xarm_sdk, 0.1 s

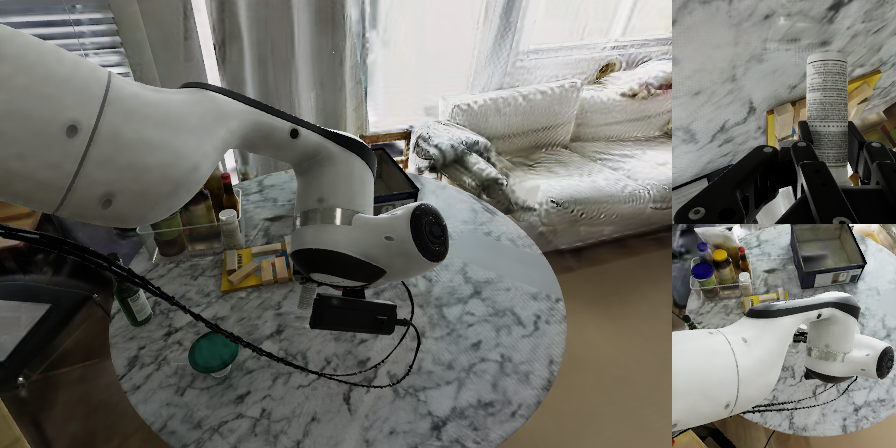R 604 -216 117, 13 69 -72, -71 57 42, 29. Camera 230 -571 602, 65 51 -57, 60 -80 -2
arm.set_servo_cartesian([603.8, -216.3, 117.2, 149.9, 34.1, -146.6])
arm.set_gripper_position(272)

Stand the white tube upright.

arm.set_servo_cartesian([610.8, -218.6, 121.7, 154.5, 47.9, -139.8])
arm.set_gripper_position(1)
